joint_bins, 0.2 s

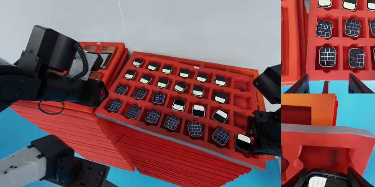R joints 29 91 42 -39 -7 117, 200 -174 7, -2 12 -99, -100 -4 1, 47. L joints -17 40 35 -51 -7 -11, 202 270 140, 57 -4 -82, -7 -100 0, 47. Camera -19 30 465, 57 27 -77, 27 -95 -14

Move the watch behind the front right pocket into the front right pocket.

129 127 128 128 129 129 97 128 128 128 128 128 128 121
